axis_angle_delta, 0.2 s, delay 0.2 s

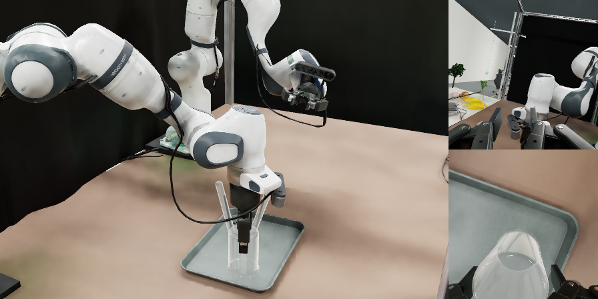R 507 -93 83, 0 0 -100, 42 -91 0, 88. L 531 205 369, 19 -97 12, -96 -16 21, 40. Camera 954 -1038 767, -43 82 -38, 88 47 0

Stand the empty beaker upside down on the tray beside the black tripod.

right position: 0.1 0.1 4.3; rotation: 0.85 -0.31 -0.44 0.1; gripper: 8.8
left position: 0.0 0.0 0.0; rotation: -0.51 0.14 0.85 0.1; gripper: 4.0
